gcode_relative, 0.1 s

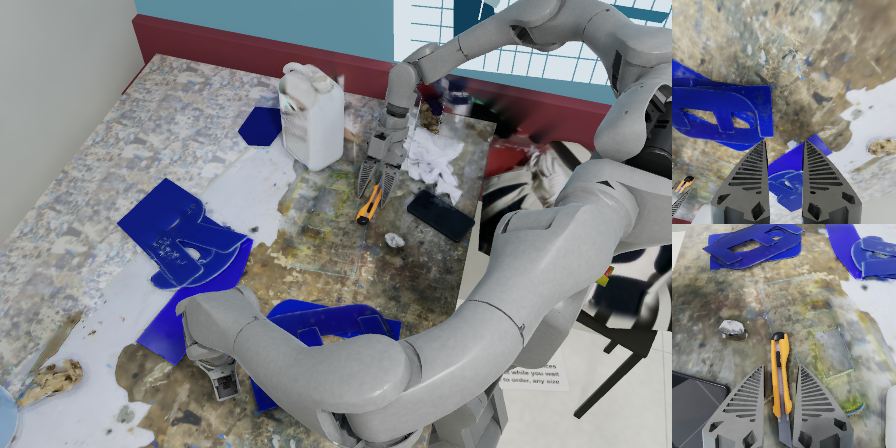R 499 -158 26, -6 43 -90, 99 14 0, 57. L 460 441 150, 27 -19 -94, 57 82 0, 65. Camera -1 708 1210, 35 -49 -79, -81 -59 1

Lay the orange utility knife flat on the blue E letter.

T1 G91 G1 X0.0 Y0.0 Z0.0 A0.0 B0.0 C0.0 S55.8
T2 G91 G1 X0.3 Y0.3 Z1.1 A0.0 B0.0 C0.0 S66.7
